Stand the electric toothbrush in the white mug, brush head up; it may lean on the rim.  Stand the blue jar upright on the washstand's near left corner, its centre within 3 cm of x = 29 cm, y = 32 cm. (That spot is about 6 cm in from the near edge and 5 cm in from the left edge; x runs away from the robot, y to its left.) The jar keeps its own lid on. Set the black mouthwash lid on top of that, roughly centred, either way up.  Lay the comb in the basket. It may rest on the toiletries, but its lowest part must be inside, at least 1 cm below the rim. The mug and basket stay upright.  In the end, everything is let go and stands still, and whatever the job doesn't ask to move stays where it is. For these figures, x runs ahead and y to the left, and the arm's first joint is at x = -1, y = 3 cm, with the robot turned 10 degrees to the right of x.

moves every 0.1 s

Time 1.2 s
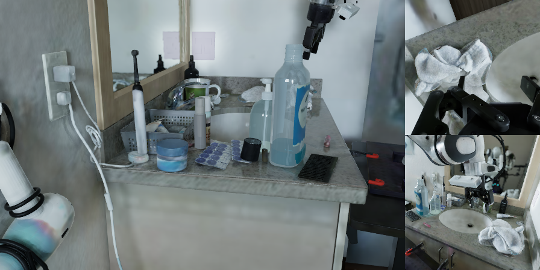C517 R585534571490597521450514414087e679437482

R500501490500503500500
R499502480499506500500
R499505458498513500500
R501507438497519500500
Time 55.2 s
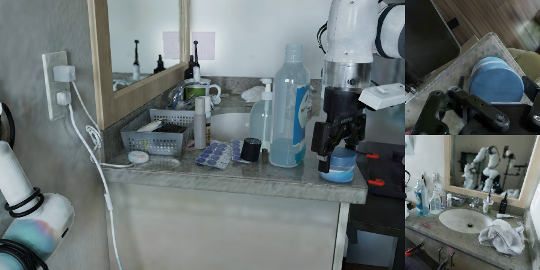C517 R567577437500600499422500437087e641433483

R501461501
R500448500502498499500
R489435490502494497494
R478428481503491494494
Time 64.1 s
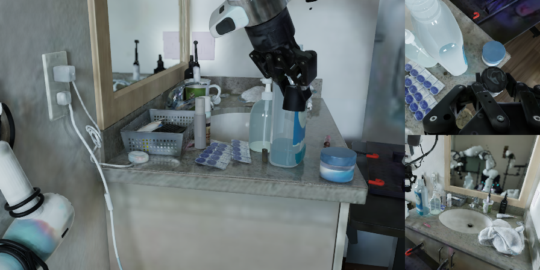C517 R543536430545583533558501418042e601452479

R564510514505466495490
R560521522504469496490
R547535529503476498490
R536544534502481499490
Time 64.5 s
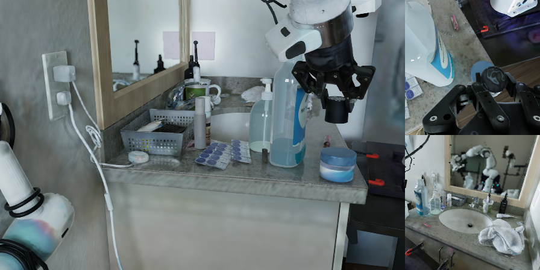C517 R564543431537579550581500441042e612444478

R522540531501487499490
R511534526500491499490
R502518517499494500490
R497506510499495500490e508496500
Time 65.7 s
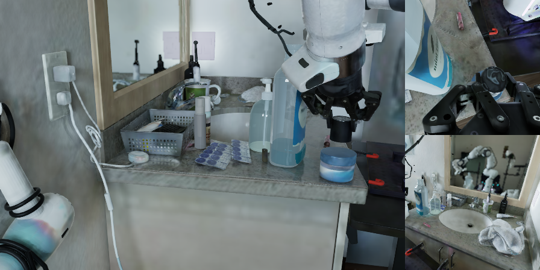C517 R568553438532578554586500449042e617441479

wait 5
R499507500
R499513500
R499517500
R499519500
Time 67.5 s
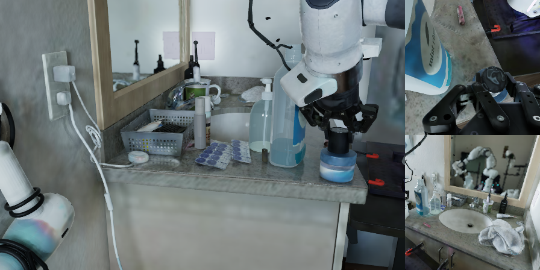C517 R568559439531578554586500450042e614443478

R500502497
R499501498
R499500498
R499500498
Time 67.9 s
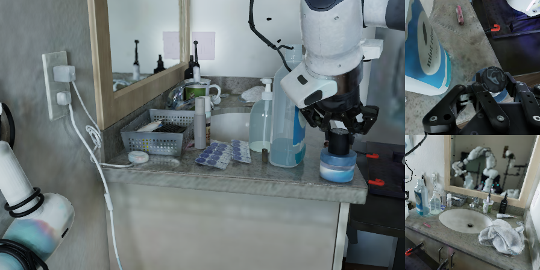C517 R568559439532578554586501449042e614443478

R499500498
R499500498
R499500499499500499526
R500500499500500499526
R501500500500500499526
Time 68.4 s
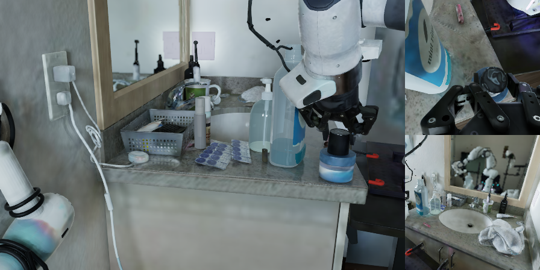C517 R568560438532578554586500449052e613443478

R501500500500500499520
R501498501500500500511
R500497501
R500497502
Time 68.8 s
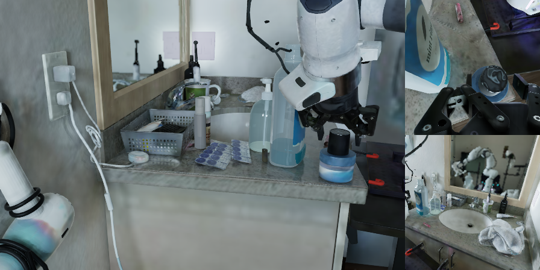C517 R567560438532578553586500449068e613444478

R501497502
R501497502
R501497502
R501497502
R501497502
R501497502
R500488499
R499478496
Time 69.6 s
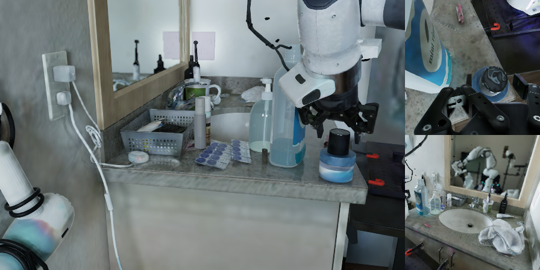C517 R567559438532578554586501449068e614443478

R495460489
R492445482
R492444480
R494450479498500498500
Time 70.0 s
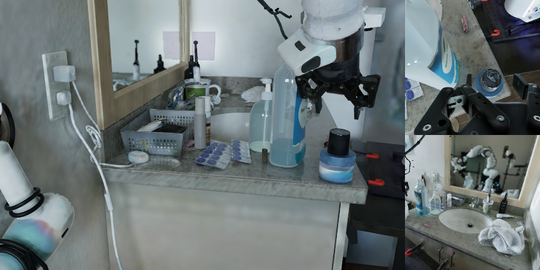C517 R564544435530578555586504449068e617442478

R498469485498500497500
R501486489498500496500
R503498493498500496500
R503503495498500495500
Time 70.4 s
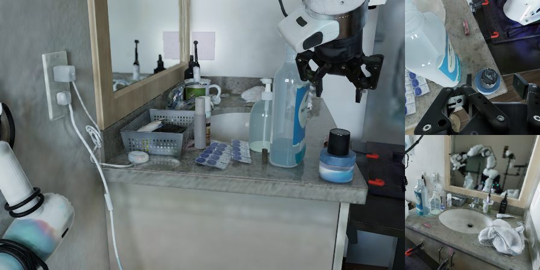C517 R563537433529578555586504449068e618441477

R503504495497500496500
R503504495497501496500
R502504495498501497500
R500504497499501497500
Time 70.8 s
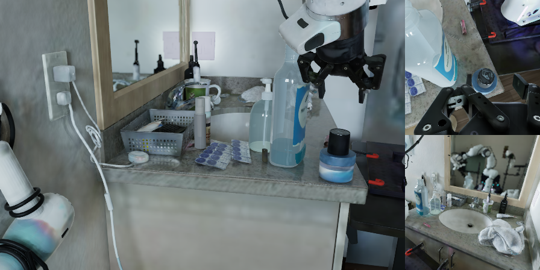C517 R564538432531578554586501449068e617442477

R498503498
R498501499
hold
hold
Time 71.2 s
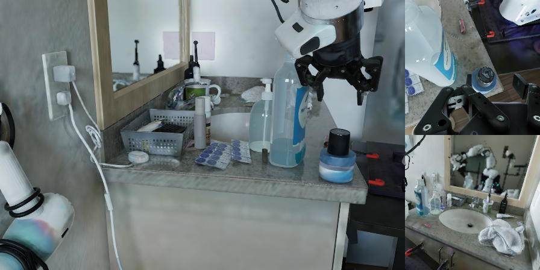C517 R564539432533578554586499449068e616442477

hold
hold
hold
hold
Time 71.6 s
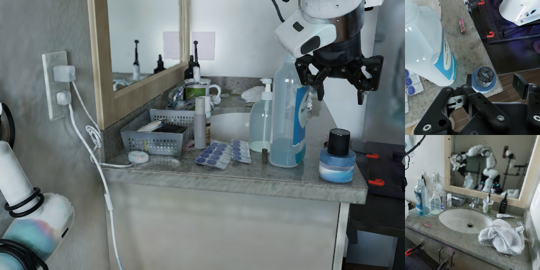C517 R564538432533578554586499449068e615443477

hold
hold
hold
hold
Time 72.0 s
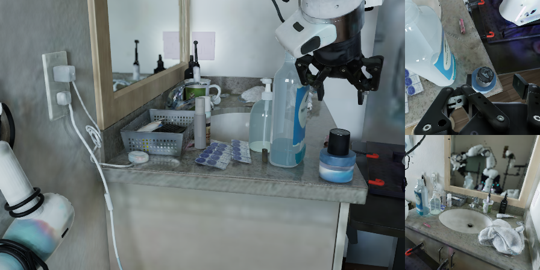C517 R564538432533578554586499449068e616443477

hold
hold
hold
hold
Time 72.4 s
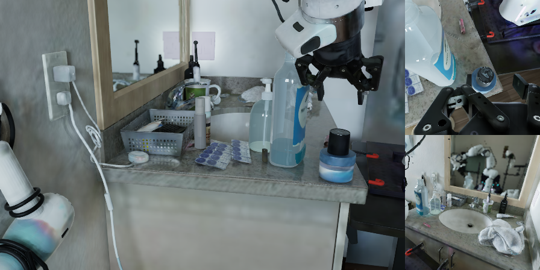C517 R564538432533578554586499449068e616443477

hold
hold
hold
hold
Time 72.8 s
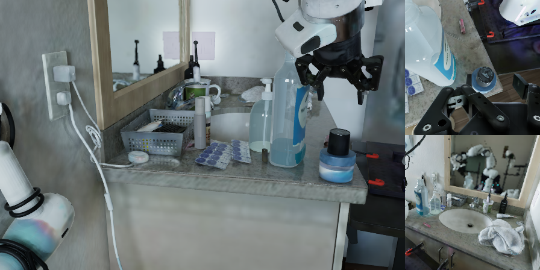C517 R564538432533578554586499449068e616442477

done
